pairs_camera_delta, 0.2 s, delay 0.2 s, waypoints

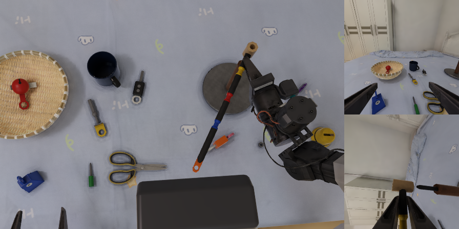R 172 -117 752, -35 -87 36, 21 30 93, 14. L -299 230 749, -7 -86 50, 100 -8 0, 94. Camera 1002, 0 -23 -97

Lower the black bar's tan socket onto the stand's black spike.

R: position x=+0 y=+2 z=+10 rotation rx=-0.8 ry=+0.9 rz=-0.2 grip=-14
